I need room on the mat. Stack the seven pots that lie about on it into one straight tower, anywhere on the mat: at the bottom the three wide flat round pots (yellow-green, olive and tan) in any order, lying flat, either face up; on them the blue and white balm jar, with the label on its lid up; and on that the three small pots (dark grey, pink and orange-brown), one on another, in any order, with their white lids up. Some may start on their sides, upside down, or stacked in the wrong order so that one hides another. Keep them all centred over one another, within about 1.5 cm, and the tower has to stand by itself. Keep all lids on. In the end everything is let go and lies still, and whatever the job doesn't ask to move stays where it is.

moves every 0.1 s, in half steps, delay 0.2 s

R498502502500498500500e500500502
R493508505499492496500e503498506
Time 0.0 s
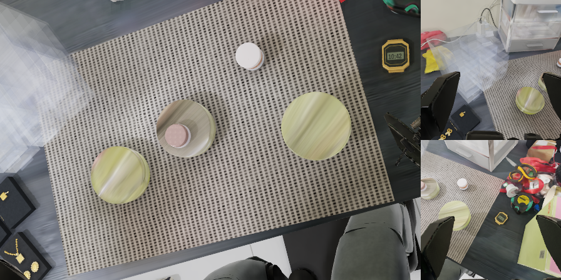C570 R496633272443559556574507567081e519629212 L369635232508526596600498492082e402644177

R484518511499482492500e504496511
R473528517499472486500e507492517
R465538521499464484500e510490521
R459548520499458482500e511488524
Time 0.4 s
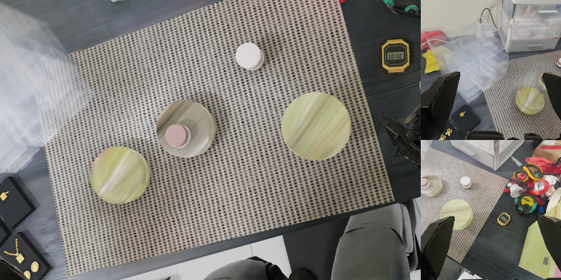C570 R494635273440561552569507572081e519629214 L369634232508526596600498492082e402644177

R452556515499454482500e509488527
R447564508499450482500e509488527
R445570498499450484500e509486525
R447574488499450484500e509486525
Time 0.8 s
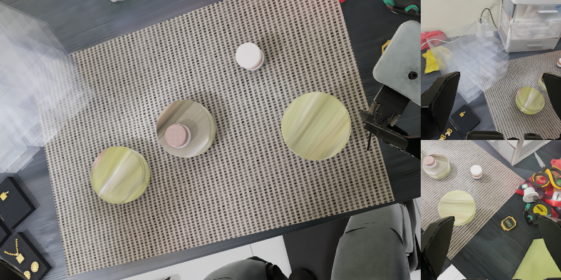C570 R486644275435567535549502587081e521627218 L369634232508526596600498492082e402644177

R451572479497452486500e506486523
R458568471498454490500e506488521
R465562466497458493500e505488517
R473552466497464494500e505490515
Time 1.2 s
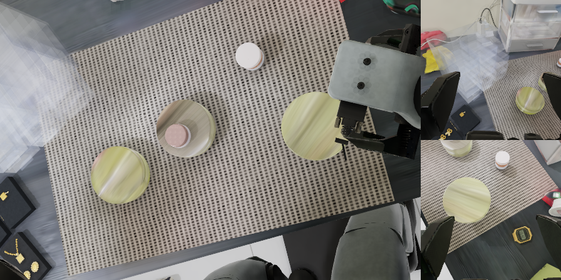C570 R478657273434574514523502597081e522625222 L369634232508526596600498492082e402644177

R481538473499474496500e502492512
R488524482500484498500e501494506
R494508491502490500500e501496504
hold
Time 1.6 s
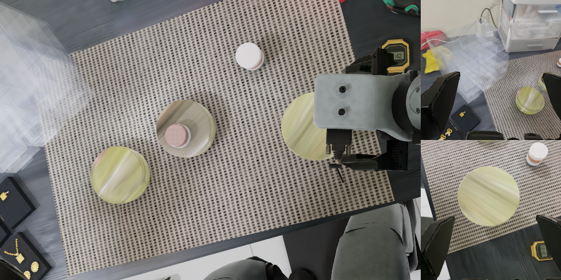C570 R474666267435576500504504600081e523623224 L369635232508526596600498492082e402644177

R499496504
R499496504
R499496504
R499496504
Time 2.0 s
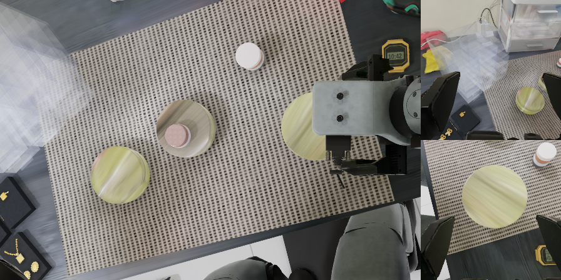C570 R473667266435576498502504600081e523623224 L369635232508526596600498492082e402644177

R498496502
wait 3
R494506499
R489516498
R483524497
R483528495
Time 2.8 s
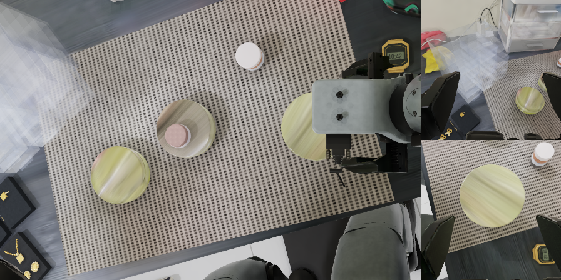C570 R473667266435576499501503600081e523623225 L369635232508526596600498492082e402644177

R483530495
R481528495
R479524496
R479524496
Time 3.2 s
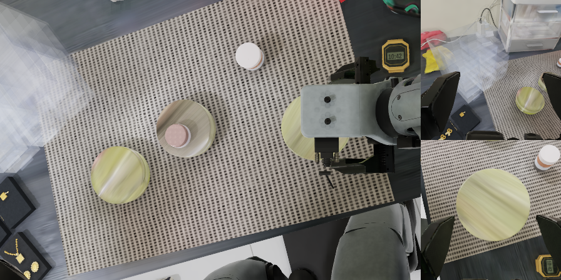C570 R469671266435576499500502600081e521626226 L369635232508526596600498492082e402644177

R481520495
R481518495
R485514495
R487512494
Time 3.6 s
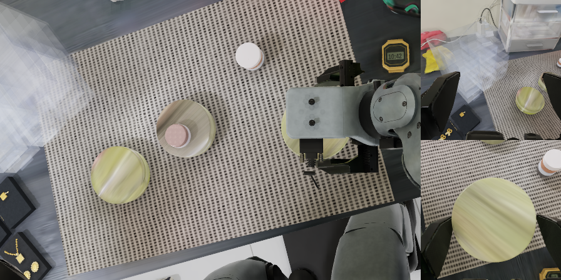C570 R466673266435576499500502600081e519628227 L369635232508526596600498492082e402644177

R491508496498502500485
R493504495498500500485
R495504497498500500492
R495504497498500500492
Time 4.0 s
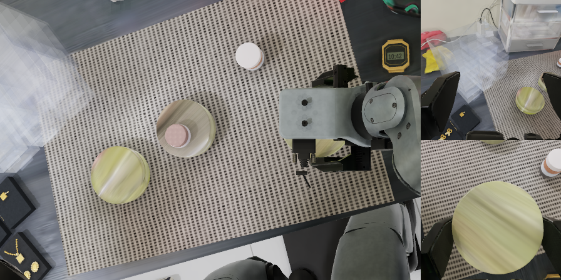C570 R464675266435576499501502600075e518629228 L369635232508526596600498492082e402644177

R495502495498500500492
R495490495498498500490
R495476495498494500490
R484448493498480500490
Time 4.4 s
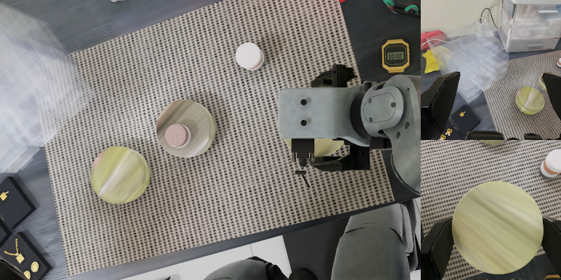C570 R464675266436577499501502600075e518629228 L369635232508526596600498492082e402644177

R475424495500470502490
R462414491500462502490
R455416486496460503490
R454428482496462501490
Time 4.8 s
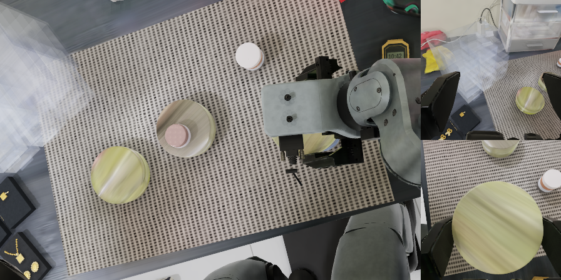C570 R461666266437577492489502599075e519627233 L369635232508526596600498492082e402644177

R457444477494466499490
R476470482494480499490
R492490487496490499490e499484516
R501500492e505488503
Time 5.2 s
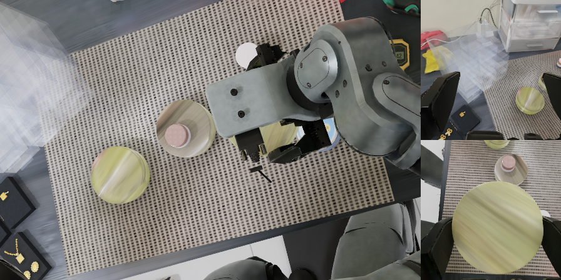C570 R453653265439577479468501595075e516624244 L369635232508526596600498492082e402644177

R497498496
R496496499
R496496501
R498496500
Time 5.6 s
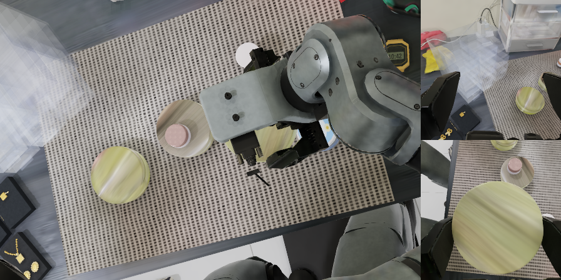C570 R453653263441577475465503594075e516622245 L369635232508526596600498492082e402644177

hold
hold
hold
hold
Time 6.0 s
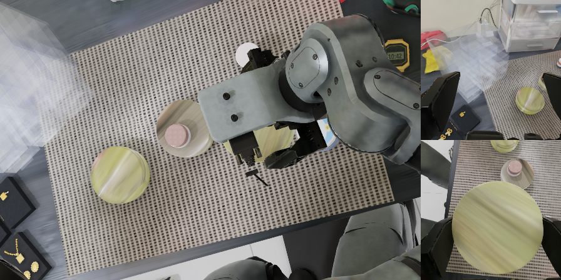C570 R453653263440576475465503594075e515623246 L369635232508526596600498492082e402644177

R495502505498502502490e496504503
R476508511495504507490e485514509
R450520515490506512490e467526520
R426538516486508513490e448536528
R405552512484506511490e431540535
R388562500485500507490e414536538
R382570487487494498490e401528539
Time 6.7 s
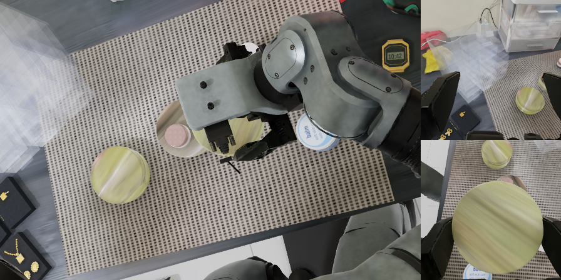C570 R442655265433569473466505594075e508627250 L369635232508526596600498492082e402644177

R383576471494488491490e394518534
R393576461505484485490e393508526
R409574458513482481490e402500518
R428564463517480481490e412494510
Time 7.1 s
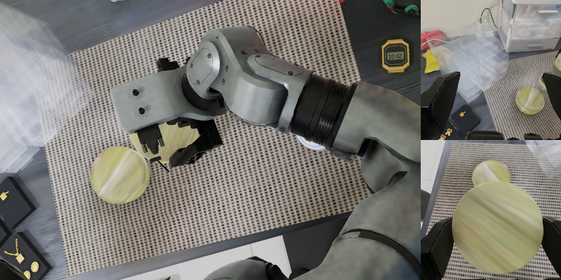C570 R419665262433566466461509592075e491632256 L369635232508526596600498492082e402644177

R451552475519484482490e432490505
R473536485516490489490e458492502
R489520494509494494490e482496501
R495508497
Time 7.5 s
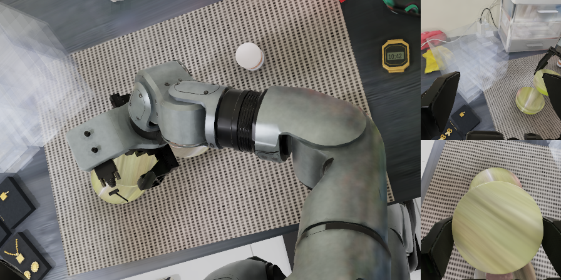C570 R407674256443575465452505588075e477631258 L369635232508526596600498492082e402644177

R496502499
R496500499
R496498499
R495498497
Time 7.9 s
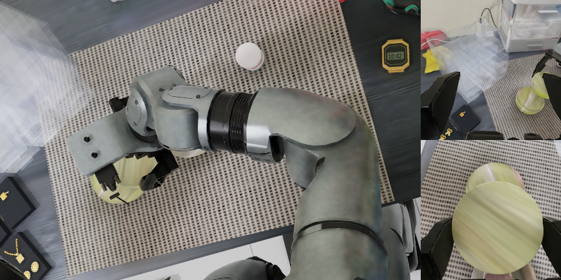C570 R406676256445577467452503587075e475631258 L369635232508526596600498492082e402644177

R497498496
hold
hold
hold
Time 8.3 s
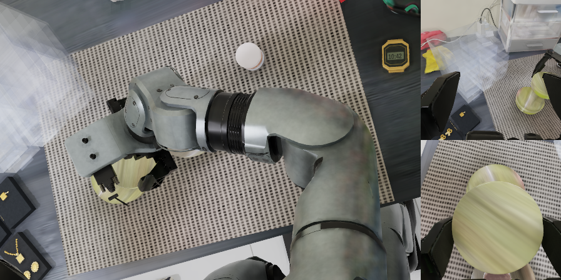C570 R406676255445577466451503587075e475631258 L369635232508526596600498492082e402644177

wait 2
R489500494
R477500488
R482502491
R486508499
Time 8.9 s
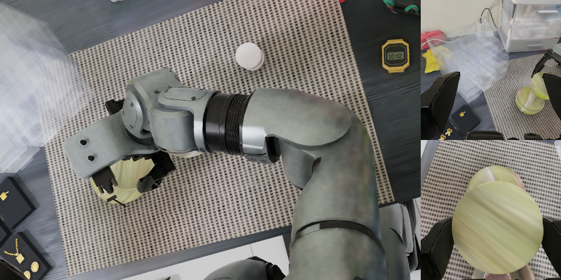C570 R405675254445576466450503586075e474631258 L369635232508526596600498492082e402644177

R483508495
R486508499
R485510497
R481510495
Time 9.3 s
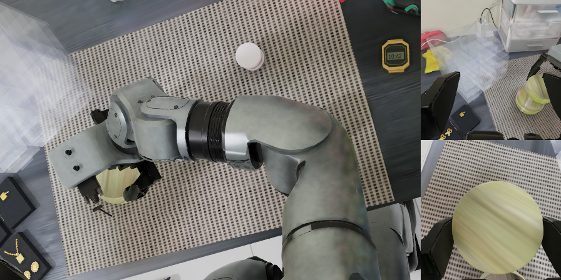C570 R401675252445576465449503586075e470631257 L369635232508526596600498492082e402644177

R485508495
R489514498
R485516495
R487518496
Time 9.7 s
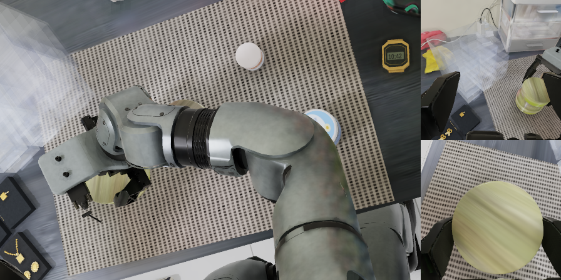C570 R397676251445576466450503586075e466631256 L369635232508526596600498492082e402644177

R494520501
R501518506
R502516502
R504512501500502498514
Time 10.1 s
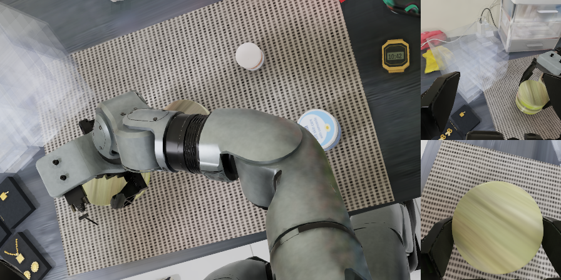C570 R395678250445577466450503587075e464631255 L369635232508526596600498492082e402644177

R502510500500502498508
R502508500500502498505
R504508499
R504506501
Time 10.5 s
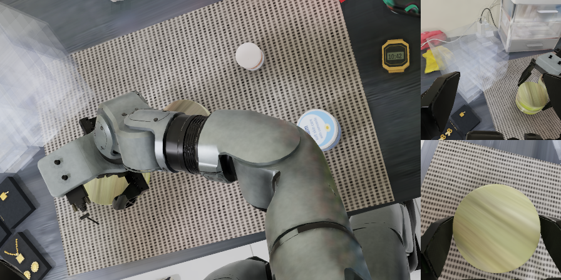C570 R395679250445577467450502587080e464631254 L369635232508526596600498492082e402644177

R504506499
R506496501
R509486502
R515468505
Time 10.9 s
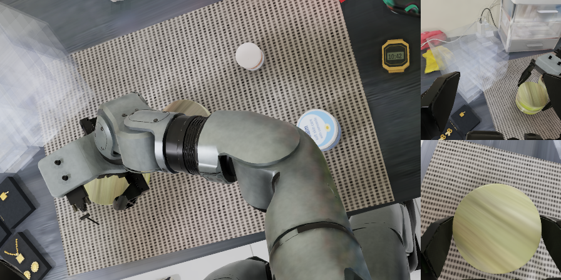C570 R395680250445577467451502587081e464631254 L369635232508526596600498492082e402644177

R518454507
R520450509
R520452507
R511466502
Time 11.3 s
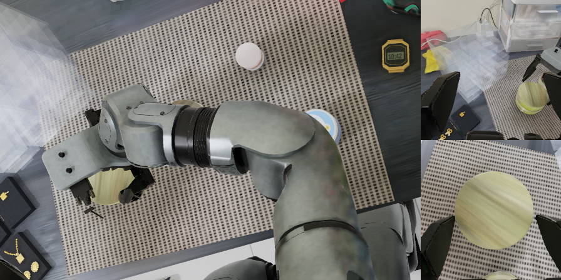C570 R399676253446578469452502588081e467630257 L369635232508526596600498493082e402644177

R502478498
R495486497
R496488499
R496490499
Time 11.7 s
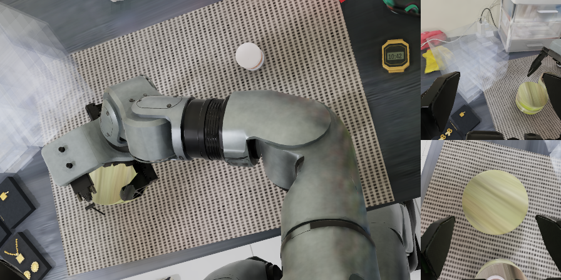C570 R401672253446578468452503587081e470629259 L369635232508526596600498493082e402644177

R496490499
R498492498
R498494500
hold
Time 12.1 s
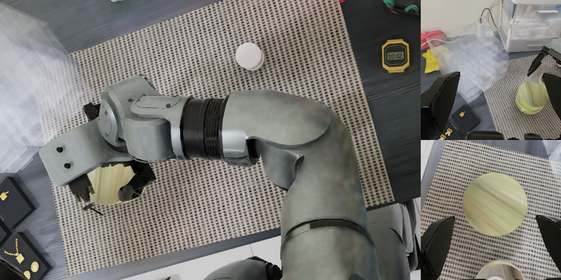C570 R401671253446577467451503587081e470629259 L369635232508526596600498493082e402644177

hold
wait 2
R522510508510488490500e504490509
R573524533532466462500e507464527
R623532562549450436500e511442539
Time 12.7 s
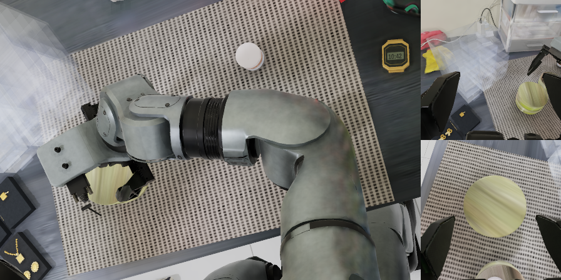C570 R401671253446577467451503587081e470628259 L369635232508526596600498493082e402644177

R622524563545456437500e510446533
R576516537526476463500e507472515
R530510509507490484500
R509506502
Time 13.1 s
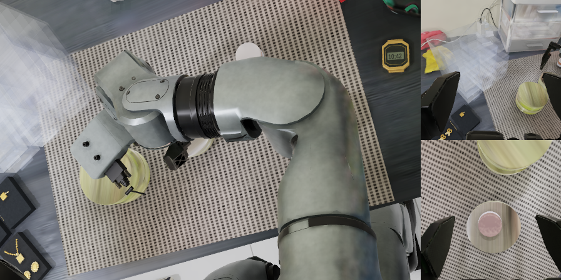C570 R418674263479595478432502574081e472620265 L369635232508526596600498493082e402644177

R505504503
R503504506
R503504506
R501502506
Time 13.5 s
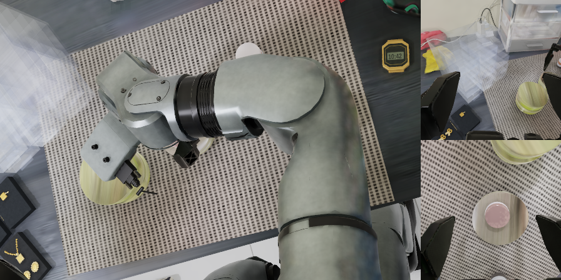C570 R420675262483596478430504571081e472620265 L369635232508526596600498493082e402644177

R501502504
hold
hold
hold
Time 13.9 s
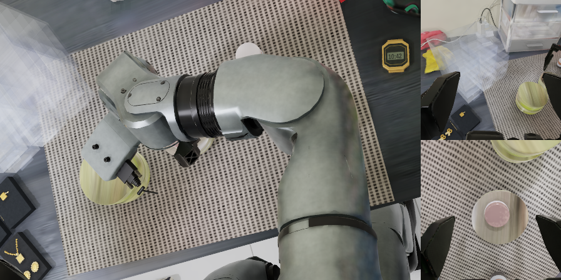C570 R420675263483596479430503571081e472620265 L369635232508526596600498493082e402644177

R500508502510502490471
R499516504521502480471
R501522506527502473483
R508524511529502470500
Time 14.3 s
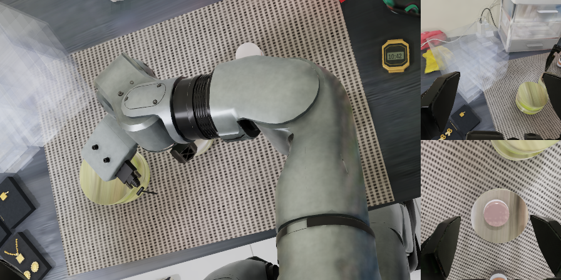C570 R420676263486597482430503571062e470619264 L369635232508526596600498493082e402644177

R512524512529504470500
R510524512529504470500
R510520512526504475500
R513516514522504478500
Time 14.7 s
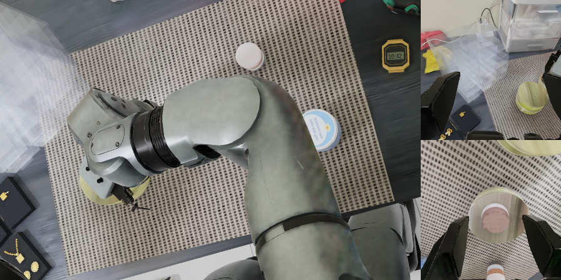C570 R419679262502600499429503571052e460619261 L369635232508526596600498493082e402644177

R512510512514504487467
R508506511507502493467
R505502507504502497481
R505502505502500498492
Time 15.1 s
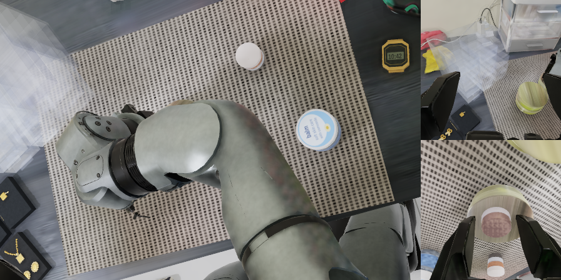C570 R420682263513599509430503571034e454619257 L369635232508526596600498493082e402644177

R505502503502500500492
R505502503502500500492
R503492504500502502490
R502482500
